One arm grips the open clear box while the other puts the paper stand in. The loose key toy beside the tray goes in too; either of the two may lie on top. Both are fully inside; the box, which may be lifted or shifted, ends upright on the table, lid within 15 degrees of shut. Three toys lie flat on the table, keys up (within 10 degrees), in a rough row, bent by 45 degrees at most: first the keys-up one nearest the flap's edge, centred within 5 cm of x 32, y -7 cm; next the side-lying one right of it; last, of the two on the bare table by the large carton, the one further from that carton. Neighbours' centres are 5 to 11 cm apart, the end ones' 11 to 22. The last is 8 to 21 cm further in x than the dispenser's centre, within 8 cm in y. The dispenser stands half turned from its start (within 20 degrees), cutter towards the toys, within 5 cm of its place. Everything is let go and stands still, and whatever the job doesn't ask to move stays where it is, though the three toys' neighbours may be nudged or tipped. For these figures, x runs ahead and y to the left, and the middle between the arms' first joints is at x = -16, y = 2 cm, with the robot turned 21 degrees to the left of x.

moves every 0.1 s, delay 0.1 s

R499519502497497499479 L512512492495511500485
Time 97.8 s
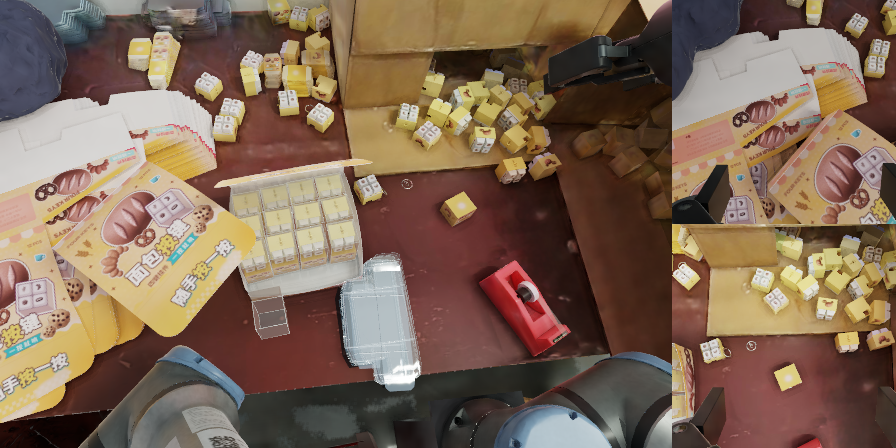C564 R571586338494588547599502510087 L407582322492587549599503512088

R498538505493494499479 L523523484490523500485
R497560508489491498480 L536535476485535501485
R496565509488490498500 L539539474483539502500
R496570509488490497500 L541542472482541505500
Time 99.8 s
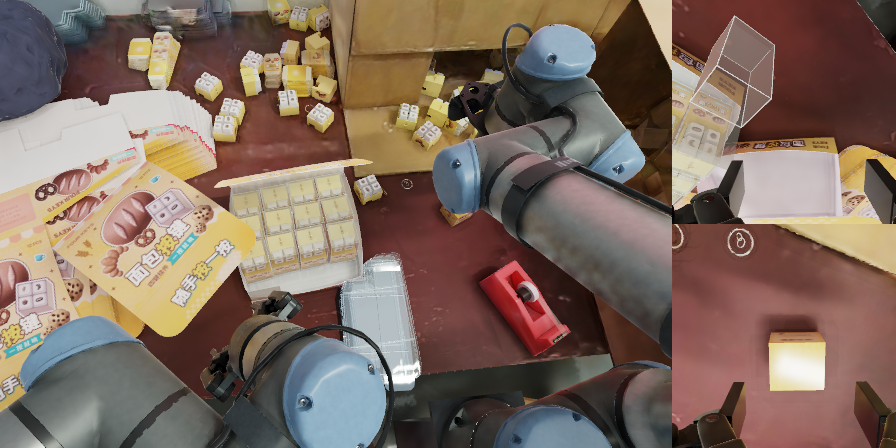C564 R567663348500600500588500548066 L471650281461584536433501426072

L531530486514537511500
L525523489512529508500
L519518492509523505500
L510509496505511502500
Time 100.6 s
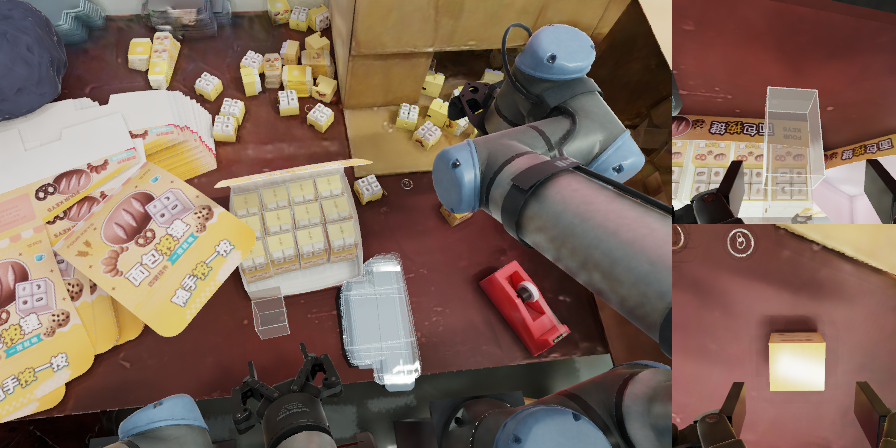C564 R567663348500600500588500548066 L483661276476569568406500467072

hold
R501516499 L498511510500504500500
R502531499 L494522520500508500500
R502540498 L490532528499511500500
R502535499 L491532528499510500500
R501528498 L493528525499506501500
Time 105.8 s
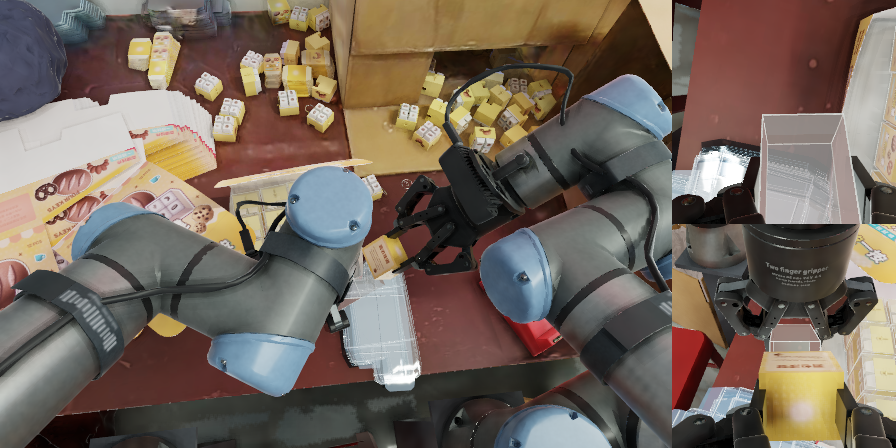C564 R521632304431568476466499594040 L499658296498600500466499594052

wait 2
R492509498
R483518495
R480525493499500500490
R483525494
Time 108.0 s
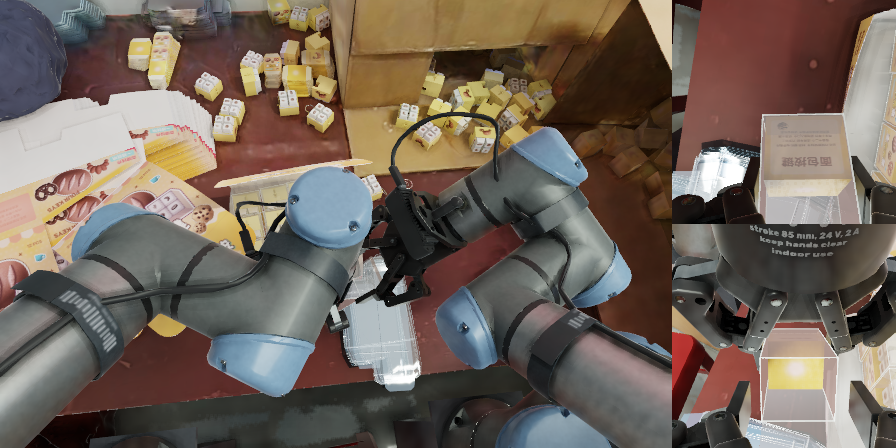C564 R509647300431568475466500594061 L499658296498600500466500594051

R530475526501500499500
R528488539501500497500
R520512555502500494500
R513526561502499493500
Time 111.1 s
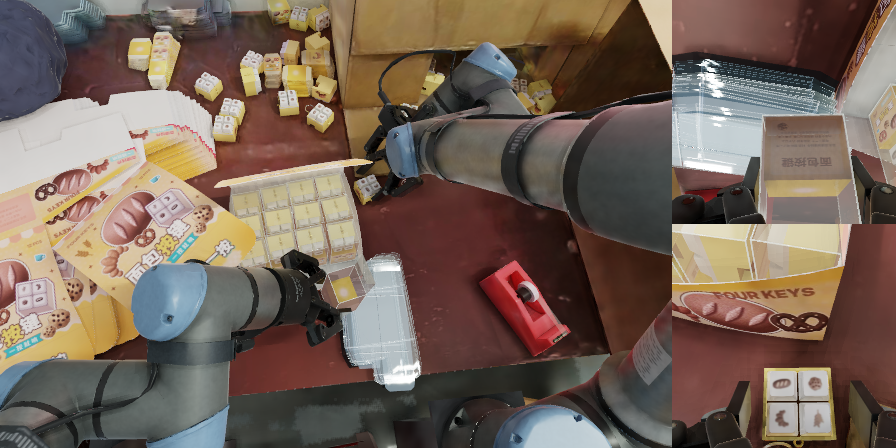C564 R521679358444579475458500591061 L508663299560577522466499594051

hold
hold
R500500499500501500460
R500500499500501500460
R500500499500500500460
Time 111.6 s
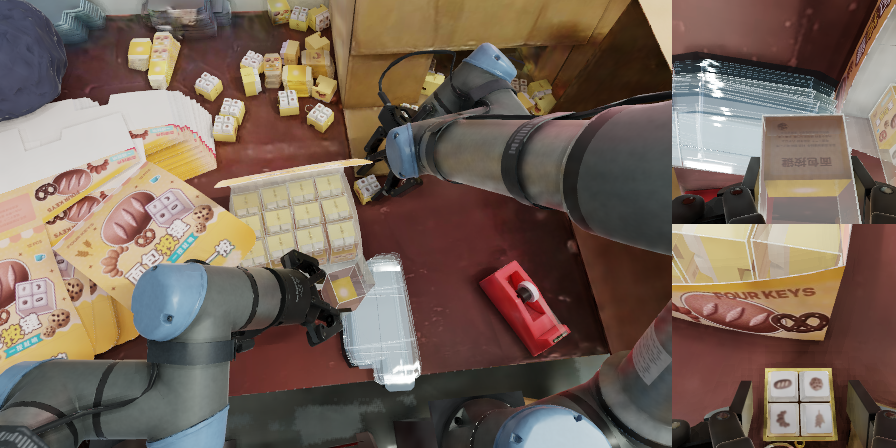C564 R521680358444579475459500591050 L508663299560577522466499594051

R500499500500500500460
R500499500500500500460
R500499500500500500460
R505488502
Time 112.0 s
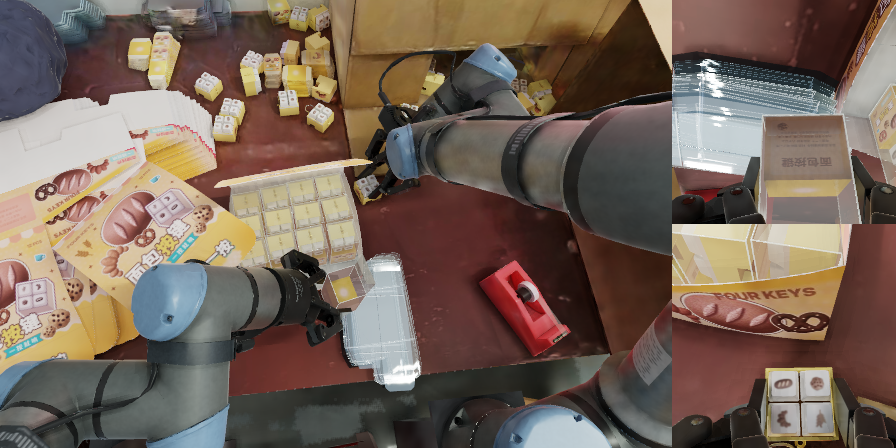C564 R521680358444579475459500591042 L508663299560577522466499594051

R511476505
R516465508
R517464508
R511477505
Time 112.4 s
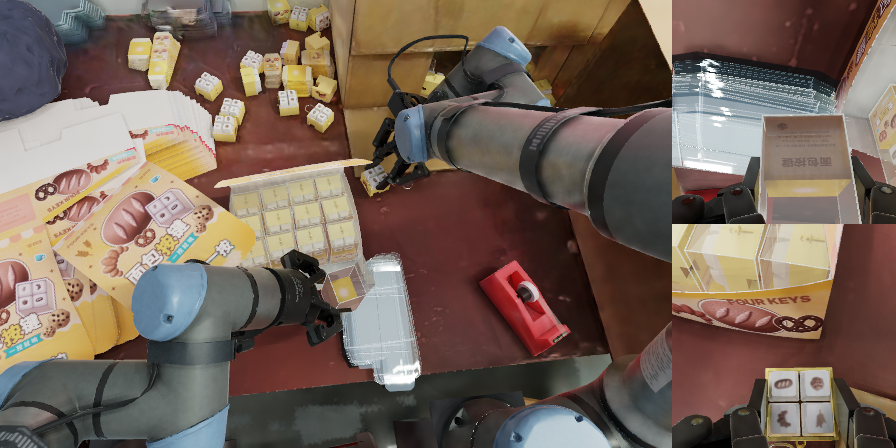C564 R525671360444579474459501591042 L508663299560577522466499594051

R505490503
hold
hold
R499488484500501501490
R499477467
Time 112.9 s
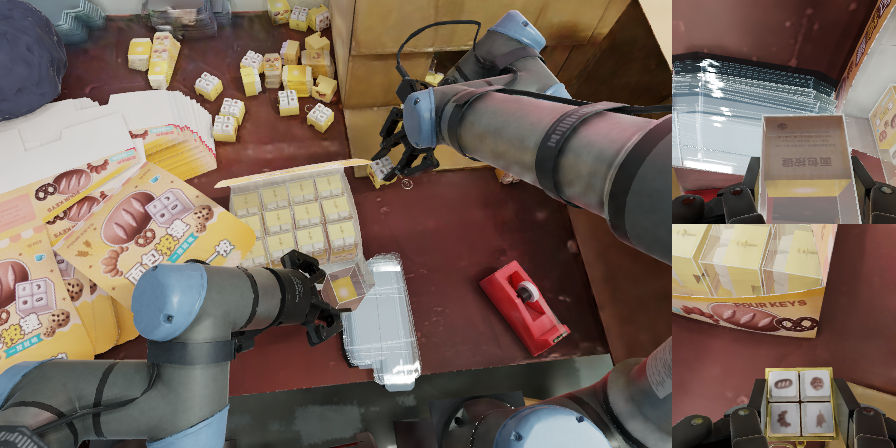C564 R527667360444579475459500591042 L508663299560577522466499594051

R498464449500502501490
R498461443499502501490
R499458439499502502490
R500459439499501503490
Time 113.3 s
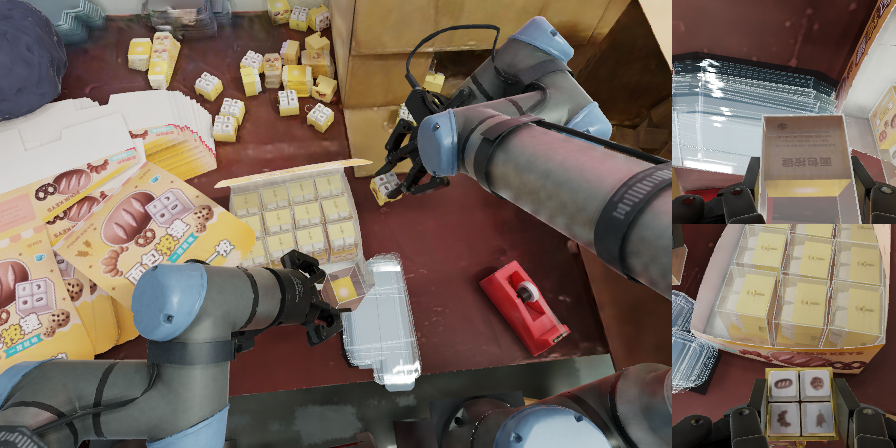C564 R526655343442578475461500592042 L508663299560577522466499594051

R500459439499501503490
R499459439499502504490
R497460442499502504490
R497462445498503504490
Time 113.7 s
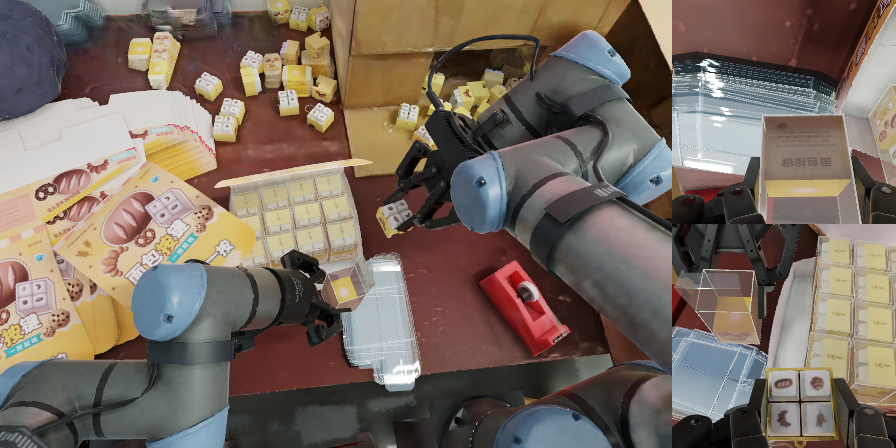C564 R526640321439575476463500593042 L508663299560577522466499594051

R497471457498502503490
R498478467499502503490
R499490483
R500495492
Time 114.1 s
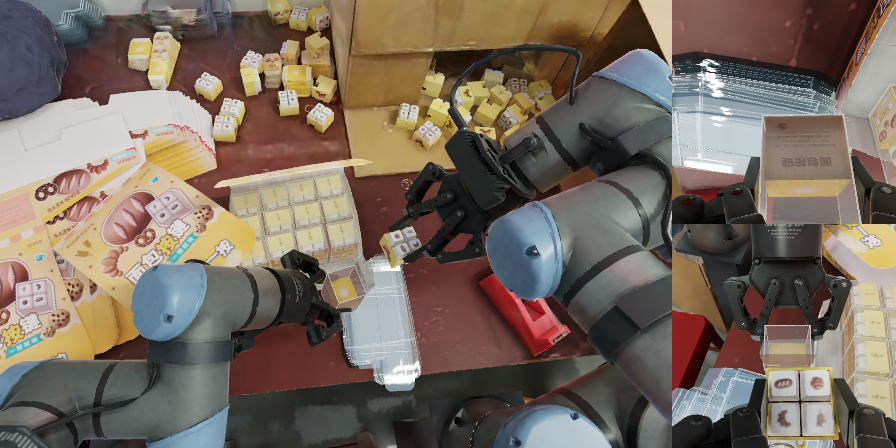C564 R525629306435572476465500594042 L508663299560577522466499594051

hold
hold
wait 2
R482500494
R465499488499501500490
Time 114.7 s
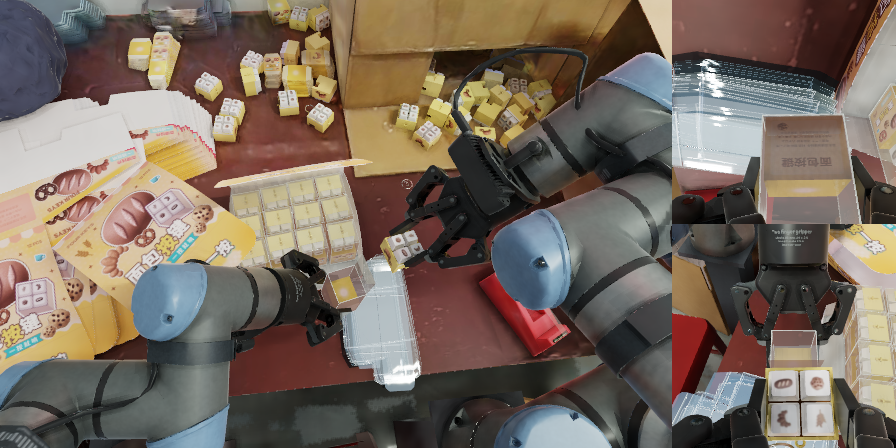C564 R525629305435572476466500594042 L508663299560577522466499594051

R452502482
R452504482499501501490
R468518488
R485529494
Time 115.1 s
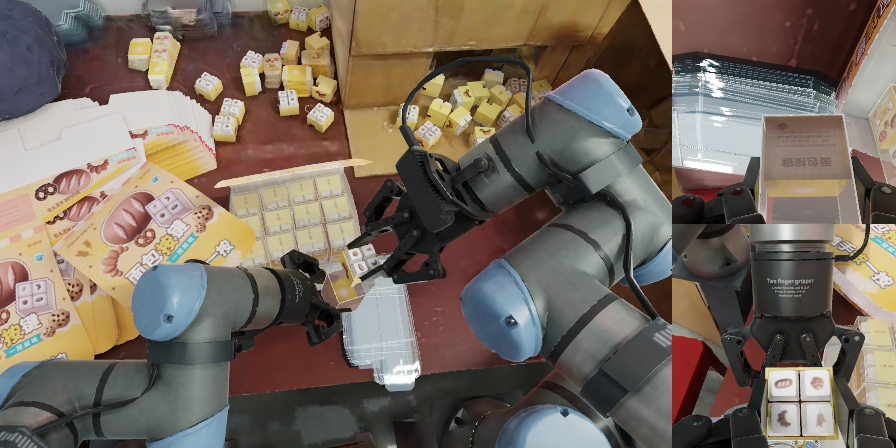C564 R509629299434571476466500594042 L508663299560577522466499594051

R501532500
R504525501
R504517502
R502514500
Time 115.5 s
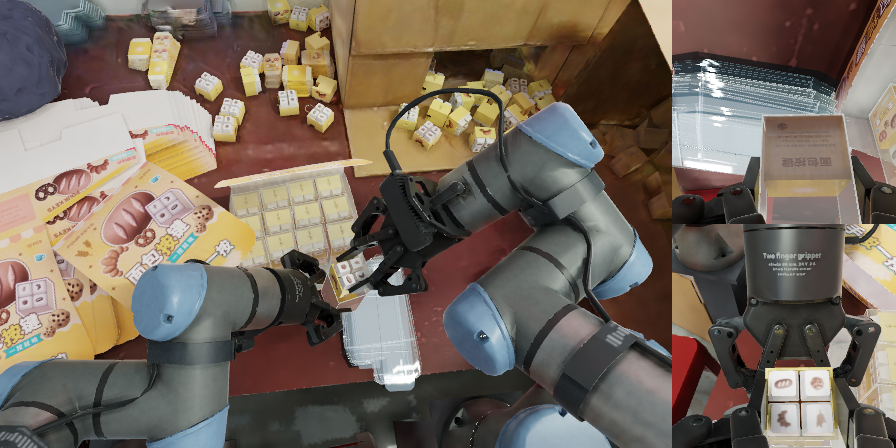C564 R508639299434571476466500594042 L508663299560577522466499594051

R500512499
R499512499
R499512499
R498512499
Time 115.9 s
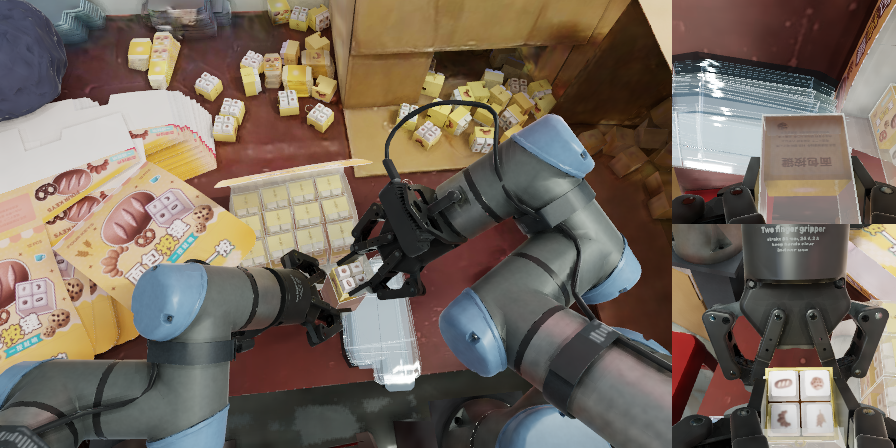C564 R508643299434571476466500594042 L508663299560577522466499594051

R499508499
R500506499
R501503499 L501498501
R501503499 L501498501
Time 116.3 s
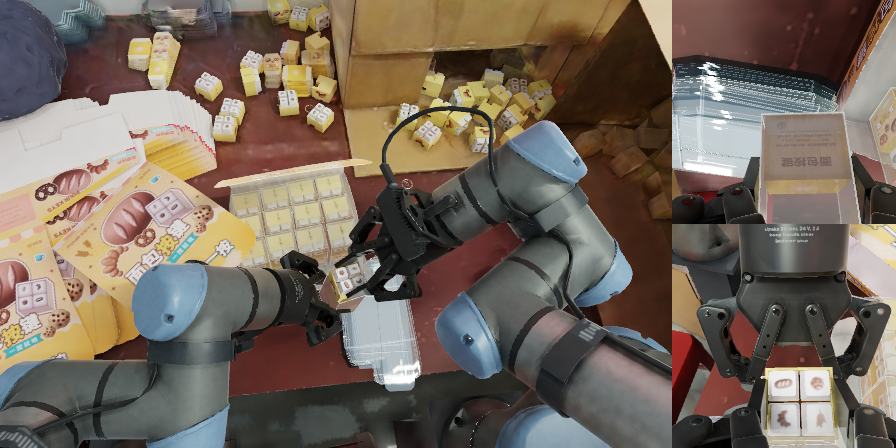C564 R507645299433571477467499594042 L508663298560577522466500594051

R501503499 L501498501
R501503499 L501498501
R501503499 L501498501
R501503499 L501498501
R501503499 L501498501
R501503499 L501498501
R501503499 L501498501
R501503499 L501498501
R501502499 L501498501
R501502499500500499519 L501498501
R501502499500500499519 L501498501
R500502499500500499519 L501498501
R500501499499500500511
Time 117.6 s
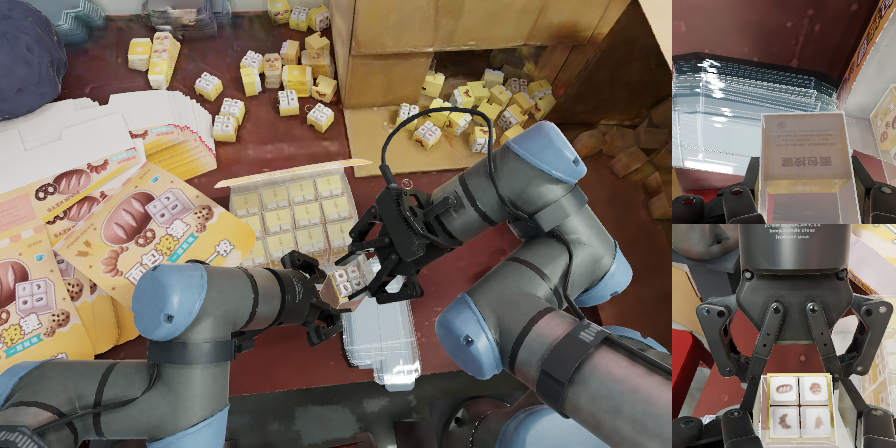C564 R507645299434571477466499594055 L508663299560577522466500594051

R512499504
R524497509
R533497513
R533499512
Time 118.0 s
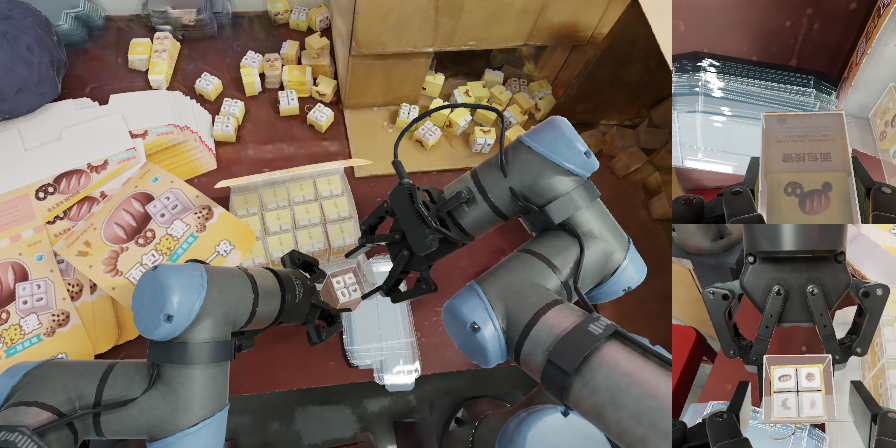C564 R513645301434571476466500594060 L508663299560577522466499594051

R529503510
R524506509
R513505505
R506502503
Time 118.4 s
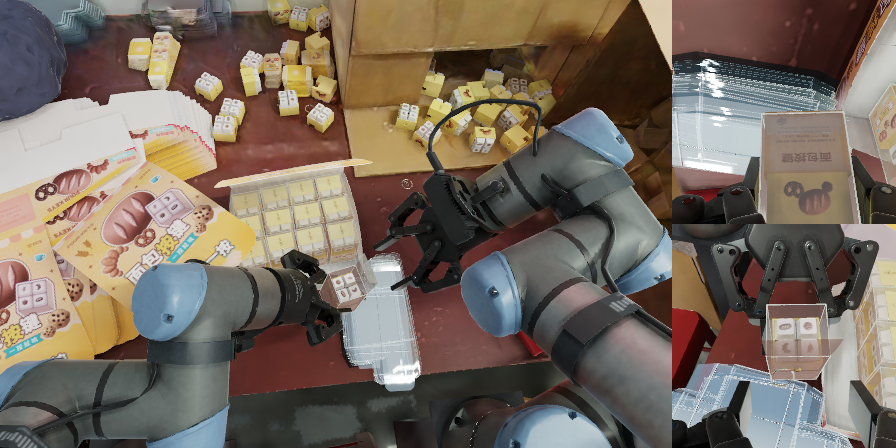C564 R523646304434571476466500594060 L508663299560577522466499594051

hold
hold
hold
hold
R496499498500500500460
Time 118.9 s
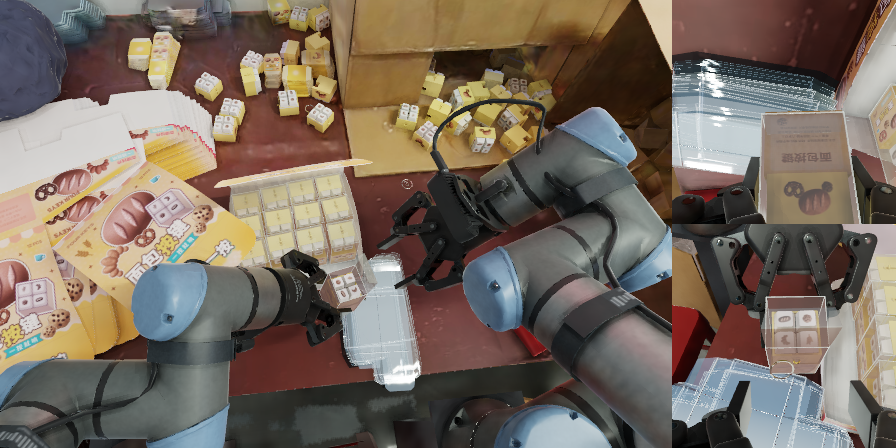C564 R524646305434571476466500594060 L508663299560577522466499594051

R492497497500500500460
R481492493500500500462
R474489491500500500479
R469492488501500500495
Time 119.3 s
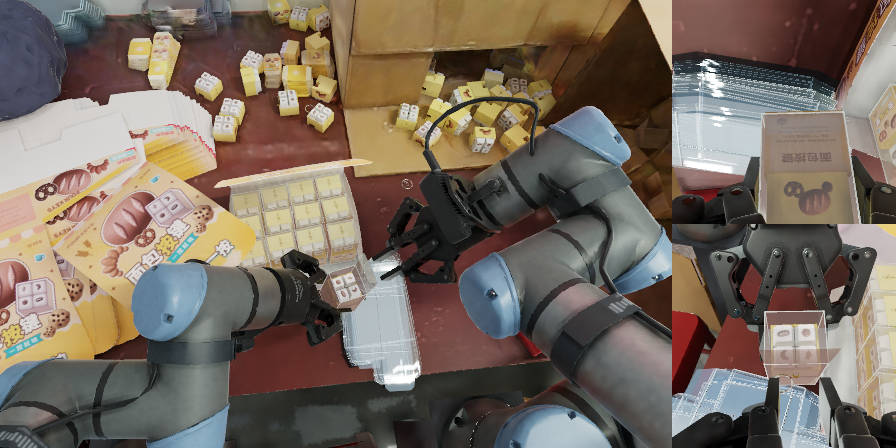C564 R519644303434571476467500594022 L508663299560577522466499594051

R469497488
R473504489
R477506491
R485509494
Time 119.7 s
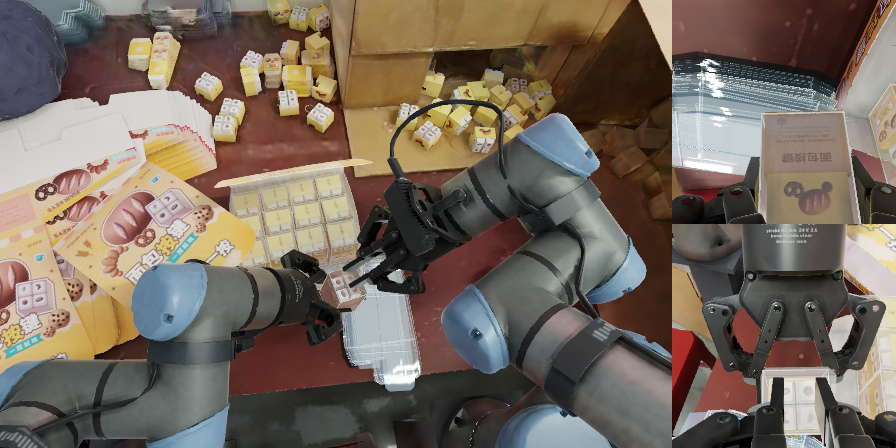C564 R509643299433571477467499594020 L508663299560577522466499594051

R488509495
R494507497
R498504498
hold
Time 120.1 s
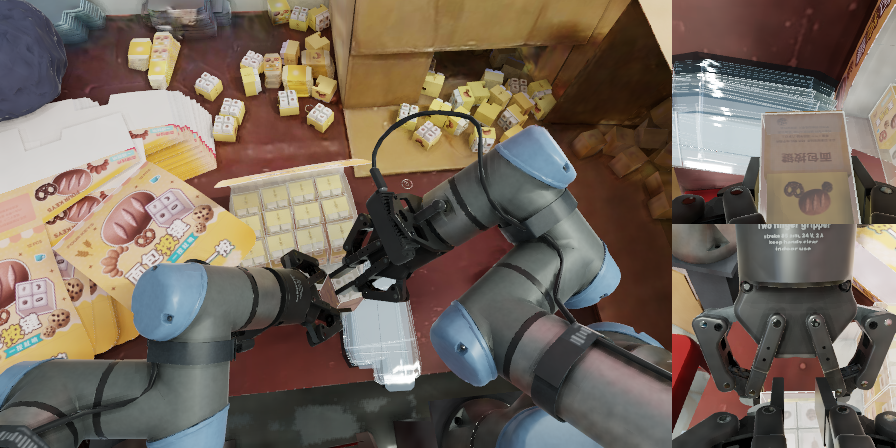C564 R505646298434571477467499594020 L508663299560577522466499594051

hold
hold
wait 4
R512486506500499499540
R524473511500499499540
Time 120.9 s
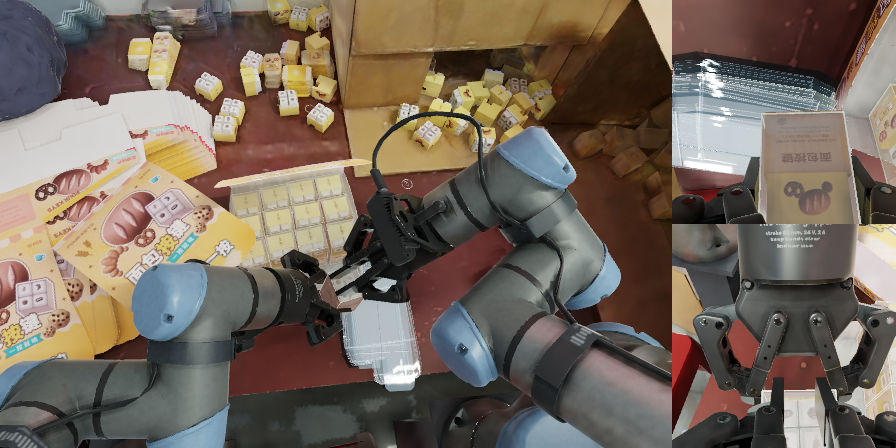C564 R505646298434571477466500594021 L508663299560577522466499594051

R534479531502486496538 L497501498500487500490
R523494526502486496525 L497501498500487500490
R526507540504476492512 L494502494500478500490
R531512547507470491500 L491502493500471501490
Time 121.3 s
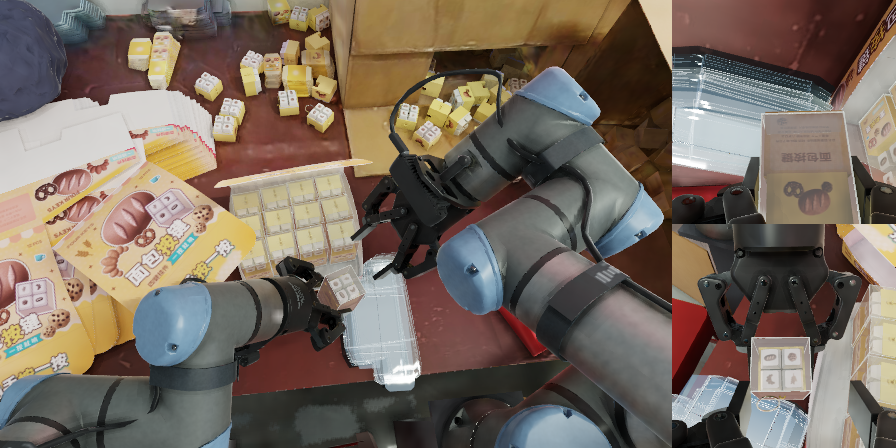C564 R515641306441575469454500589060 L507663298557577530454499589051

R539517566510460489500 L488504489499458501490
R537520567511458490500 L484504487500455500490
R535520568512458490500 L481504485501455498490
R533519569513456493500 L475504483504455498490
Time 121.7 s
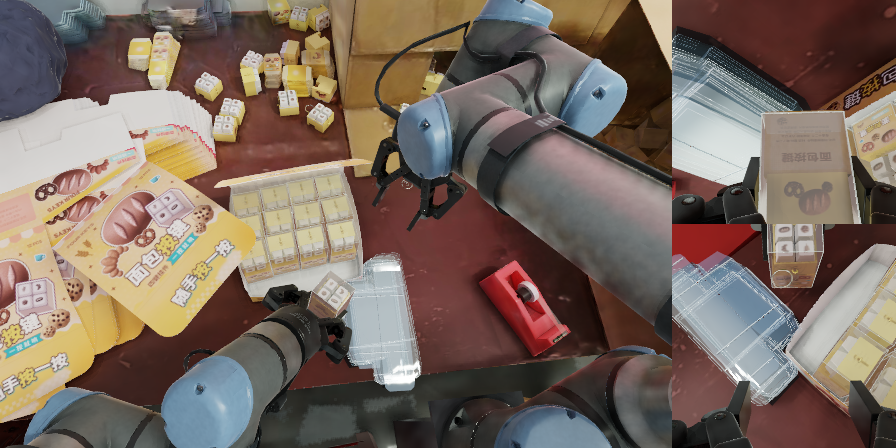C564 R528646328470585458418500557060 L502664295535577553417499556051

R531520570514456495500 L472505483505455498490
R530519571515456497500 L470505483507456499490
R529520572516456499500 L470506483507457499490
R529519572517456501500 L478517488505469500490
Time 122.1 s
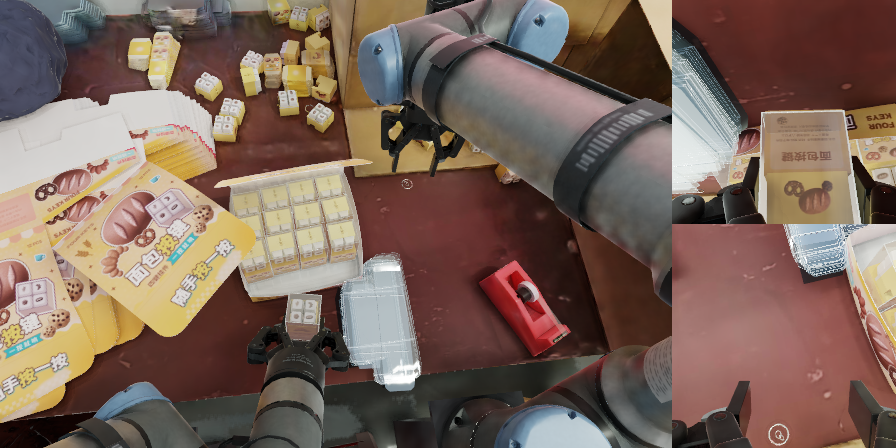C564 R540653354498594466400500504060 L492666289500572569400499502051

R529519572517457504500 L486528493503481500490
R529518569517459506500 L495530497501494501490
R528517567516461508500 L497522498
R522514552513469508500 L499514499
